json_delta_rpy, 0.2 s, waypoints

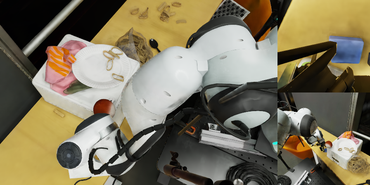R 576 325 37, 14 -28 -95, 84 55 -4, 88. Camera 333 414 945, 19 -36 -91, -88 -47 0

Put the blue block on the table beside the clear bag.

{"arm": {"position": {"x": 6.8, "y": -0.6, "z": -12.8}, "rotation": {"roll": 1.0, "pitch": -1.1, "yaw": 0.5}}}
